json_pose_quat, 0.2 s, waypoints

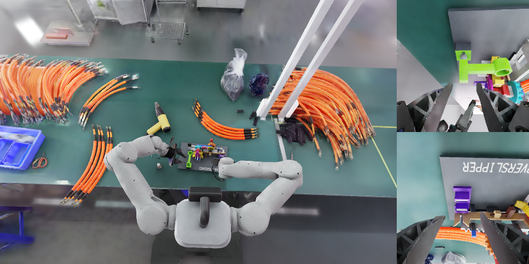R 400 -134 103, 51 -3 -86, 6 100 -1, 58. L 387 117 118, -9 -70 -71, 99 -10 -3, 41. Camera -104 26 1395, 48 0 -88, 3 -100 1
{"right": {"position": [0.400, -0.134, 0.103], "rotation": [0.262, 0.026, 0.965, -0.010], "gripper": 0.058}, "left": {"position": [0.387, 0.117, 0.118], "rotation": [0.248, 0.681, 0.624, -0.292], "gripper": 0.041}}

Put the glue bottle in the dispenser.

{"right": {"gripper": 0.059}, "left": {"position": [0.389, 0.121, 0.134], "rotation": [0.251, 0.683, 0.622, -0.289], "gripper": 0.052}}
